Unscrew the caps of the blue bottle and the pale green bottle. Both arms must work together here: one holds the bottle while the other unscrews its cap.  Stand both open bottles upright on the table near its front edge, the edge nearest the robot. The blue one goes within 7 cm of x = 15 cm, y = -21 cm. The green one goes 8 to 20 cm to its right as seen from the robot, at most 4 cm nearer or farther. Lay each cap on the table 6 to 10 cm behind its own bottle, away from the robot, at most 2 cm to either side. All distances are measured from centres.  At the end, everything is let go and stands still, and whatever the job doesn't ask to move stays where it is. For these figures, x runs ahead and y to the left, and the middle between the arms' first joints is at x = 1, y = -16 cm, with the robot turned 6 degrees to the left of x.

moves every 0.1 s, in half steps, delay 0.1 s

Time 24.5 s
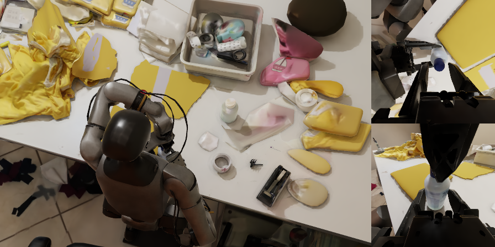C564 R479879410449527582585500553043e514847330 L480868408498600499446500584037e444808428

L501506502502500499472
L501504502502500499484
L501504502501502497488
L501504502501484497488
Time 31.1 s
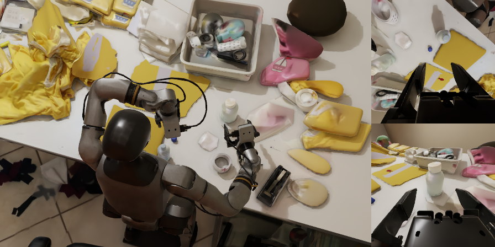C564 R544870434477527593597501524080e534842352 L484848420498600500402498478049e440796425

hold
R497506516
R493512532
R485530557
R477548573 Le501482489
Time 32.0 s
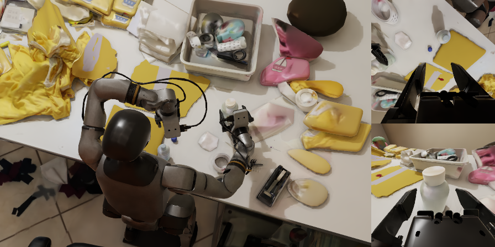C564 R540875453478525594597502523080e530848369 L484848420498600499402498478049e440794424

R490518507495496497463
R489510504497496497463 Le503482489
R488506502497496499476 Le502480487
R490504501497496499485
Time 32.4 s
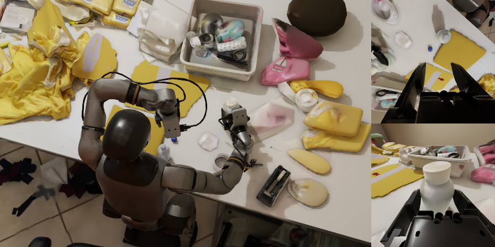C564 R540877454478526594597501523060e530848371 L484848420499600500402499478049e440793423

R491492499497496499485
R492480496499496498485
R493456492
R495432491
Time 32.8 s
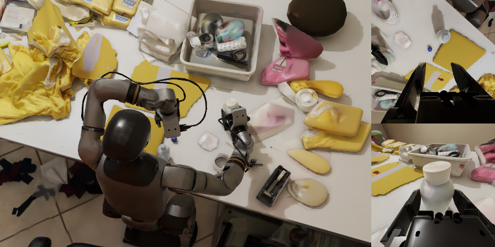C564 R540876452477530593597501524060e531846369 L484848420498600499403498478049e440792422

R498426494
R496436499507498502490 Le503486489
R494462502 Le503486491
R499476503
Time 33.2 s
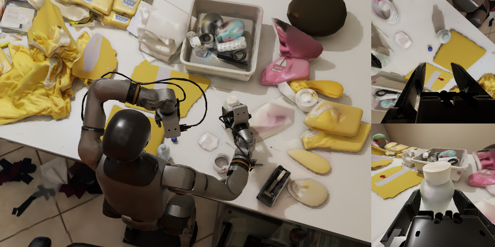C564 R540867451476529593597501525060e534843365 L484848420499600500402499478049e440791422

R499484504
R501486504
R503488503
R503486503
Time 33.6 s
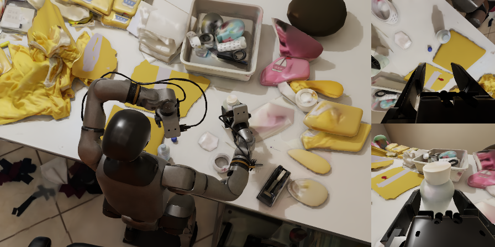C564 R539867451476529593597501525060e534843364 L484848420498600499403498478049e440790421

R503490501
R501492502
R501494502
hold
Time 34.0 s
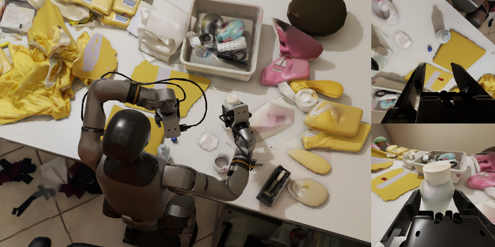C564 R540865451477527593597501524060e534843364 L484848420498600499403498478049e440790421

hold
R484500490500494500490
R470500478500486500490
R438502451500474500490
R417500432500464500490
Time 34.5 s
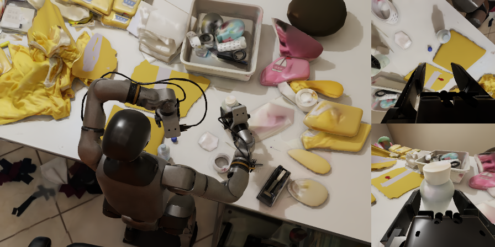C564 R536866447471528591595501530060e534842359 L484848420498600500403498478049e441790421

R406494411503466501490 L503500495500506500500
R405488402504472501490 L505502488500512500500
R409484393504480501490 L509504476502528499500
R412480392506486500490 L515504468502540499500
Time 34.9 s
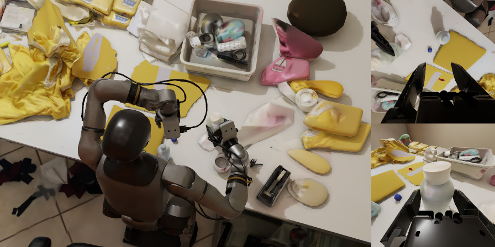C564 R521867428456530585589503546060e533838345 L485849418498600499401498483049e442790421

R414482391508488499490 L519506462502550499500
R415484393508490499490 L521506460502554499500
R424500403508490499490 L520506458501554497500
R431518409506492500490e439496436 L520506458501556497500
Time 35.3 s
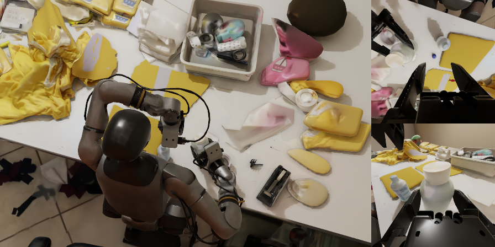C564 R507866409451528583586502551060e527832331 L488850411498600500401498514049e446791420

R446542429504494499490e439520455 L522510457499558498500
R453562438 L526516458500562500500
R467564456494496502490 L533522458502568499500e544520488
R474554466493498504490 L537526459501572497500e549524484
